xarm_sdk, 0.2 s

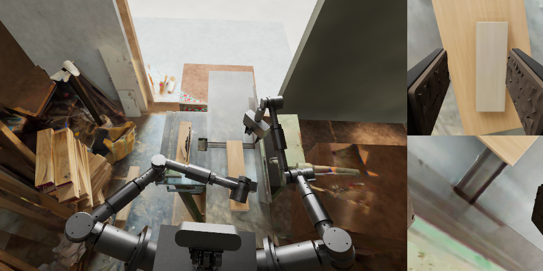R 642 -232 141, 0 0 -100, 74 67 0, 78. L 331 -151 114, 25 -4 -97, -14 -99 1, 37. Camera -92 12 1253, 54 3 -84, 7 -100 1
right.set_servo_cartesian([642.2, -232.2, 140.8, 179.9, -0.1, 131.9])
right.set_gripper_position(847)
left.set_servo_cartesian([330.9, -151.3, 113.6, 179.4, -14.6, -7.7])
left.set_gripper_position(402)

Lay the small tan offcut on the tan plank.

right.set_servo_cartesian([641.1, -230.2, 138.0, 180.1, 0.0, 132.3])
right.set_gripper_position(848)
left.set_servo_cartesian([395.1, -102.7, 110.3, 178.9, -13.8, -1.5])
left.set_gripper_position(378)
